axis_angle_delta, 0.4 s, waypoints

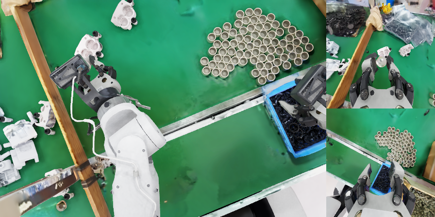R 453 -137 220, 55 33 -77, 52 -85 1, 52. L 674 281 189, 85 27 -46, 32 -95 2, 25. Camera 488 143 820, 5 0 -100, -33 -94 -1

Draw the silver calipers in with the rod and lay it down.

right position: 0.0 0.0 0.0; rotation: -0.29 -0.04 0.96 0.1; gripper: 5.2
left position: -4.4 -3.2 -0.4; rotation: 0.93 0.37 -0.07 5.7; gripper: 0.0
